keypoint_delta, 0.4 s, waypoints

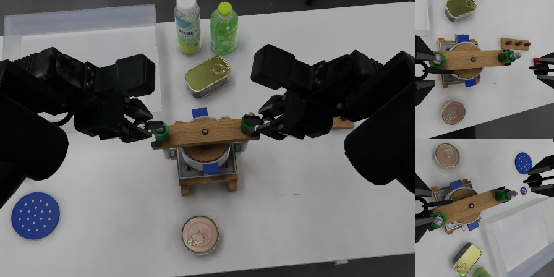R 99 745 294, -51 86 9, 18 1 98, 25. L -109 751 289, 51 86 1, 1 1 -100, 25. Camera 1034, 0 94 33, 100 0 0

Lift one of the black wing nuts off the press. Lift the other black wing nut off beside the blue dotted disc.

R587557458503500514496499484 L425534437500501516500501486
